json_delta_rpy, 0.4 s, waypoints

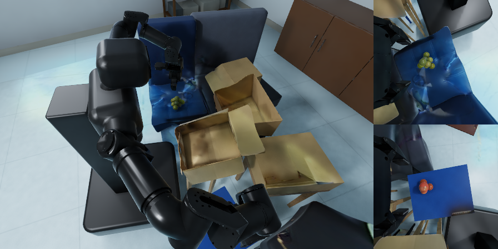R 352 -483 215, 0 0 -100, -3 100 0, 105. L 322 441 192, 0 0 -100, 47 88 -1, 98. Camera 110 -566 1126, 17 57 -80, 96 -28 0

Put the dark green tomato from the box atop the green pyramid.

{"right": {"position": {"x": 0.1, "y": 0.0, "z": 0.0}}, "left": {"position": {"x": 2.2, "y": -1.2, "z": 4.2}, "rotation": {"roll": -0.2, "pitch": -0.5, "yaw": 0.1}, "grip": 1.00}}
